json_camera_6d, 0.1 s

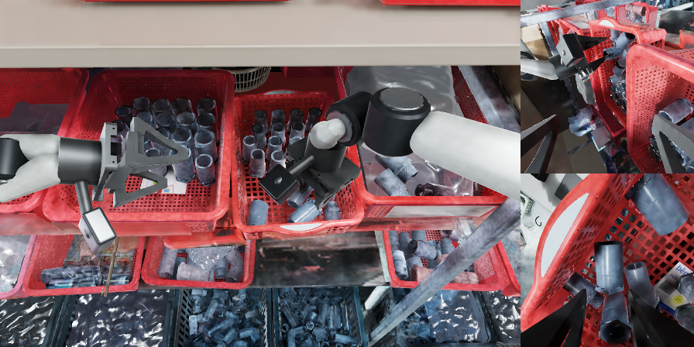R 89 38 619, -6 67 74, -63 -61 49, 39. L -127 -6 507, 86 7 51, -49 42 76, 89. Camera 600, 1 -58 -81
{"right": {"position": [0.089, 0.038, 0.619], "rotation": [-0.778, 0.432, -0.457, -0.625, -0.606, 0.491], "gripper": 0.039}, "left": {"position": [-0.127, -0.006, 0.507], "rotation": [0.159, 0.904, -0.398, -0.490, 0.422, 0.763], "gripper": 0.089}}

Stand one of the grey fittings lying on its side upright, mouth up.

{"right": {"position": [0.087, 0.042, 0.625], "rotation": [-0.767, 0.425, -0.481, -0.639, -0.580, 0.506], "gripper": 0.040}, "left": {"position": [-0.127, -0.006, 0.507], "rotation": [0.159, 0.904, -0.398, -0.491, 0.422, 0.762], "gripper": 0.089}}
